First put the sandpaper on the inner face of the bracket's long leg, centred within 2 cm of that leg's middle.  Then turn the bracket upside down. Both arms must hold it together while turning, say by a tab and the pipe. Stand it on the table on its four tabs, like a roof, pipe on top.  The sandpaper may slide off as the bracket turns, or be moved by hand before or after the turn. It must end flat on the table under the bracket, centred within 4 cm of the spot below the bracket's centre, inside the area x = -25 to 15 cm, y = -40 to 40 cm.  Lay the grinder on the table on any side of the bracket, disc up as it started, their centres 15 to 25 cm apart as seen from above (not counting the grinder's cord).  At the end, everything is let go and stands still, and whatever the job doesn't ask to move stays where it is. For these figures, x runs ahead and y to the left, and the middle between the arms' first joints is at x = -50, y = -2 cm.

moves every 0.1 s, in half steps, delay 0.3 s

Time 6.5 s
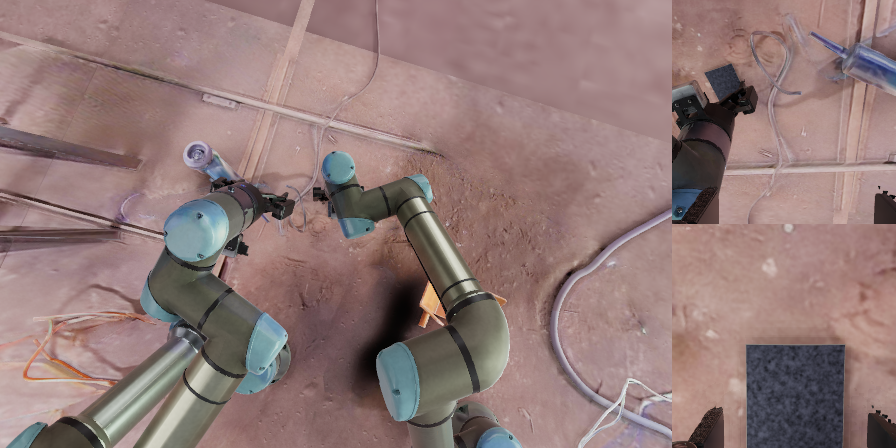C579 R502806322500600500400500497082 L464707304514589543405499532088

R500504500500498500487
R500502500500498500489
hold
hold
hold
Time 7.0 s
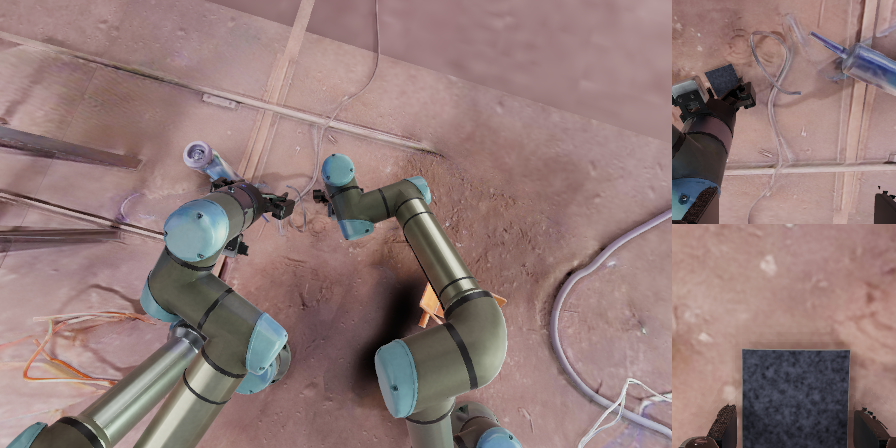C579 R502808321500600500400500497069 L464707304514589543405499532088

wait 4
R502500499500500500490
R502500499500500500490
R500500500500502500491
hold
hold
hold
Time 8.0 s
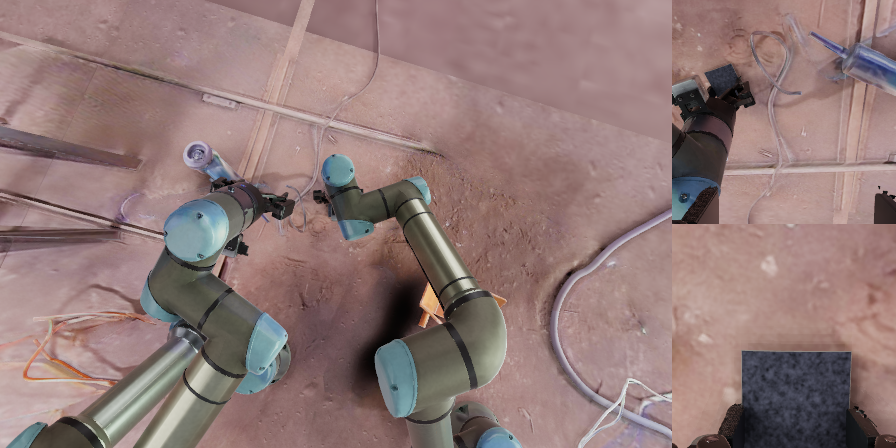C579 R502809321500600500400500496061 L464707304514589543405499532088

hold
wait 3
R500500500500500500489
R500500500500500500489
R500500500500500500489
hold
